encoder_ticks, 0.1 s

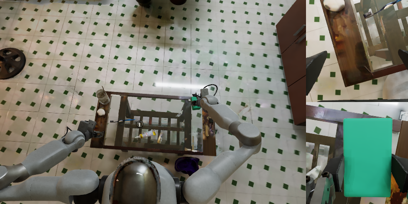R joints 13 40 -84 70 106 -30 10, 582 -354 75, 34 6 -94, 14 -99 -1, 56. L joints 19 1 52 -127 -87 28 -24, 332 327 173, 40 -12 -91, -29 -96 -1, 98. Camera 44 -40 1473, 36 0 -93, 3 -100 1
2199,2500,1087,2845,3254,1704,2166,56,2261,2062,2643,608,1053,2367,1771,98

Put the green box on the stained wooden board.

2189,2500,1083,2740,3247,1696,2097,43,2261,2062,2643,608,1053,2367,1771,98
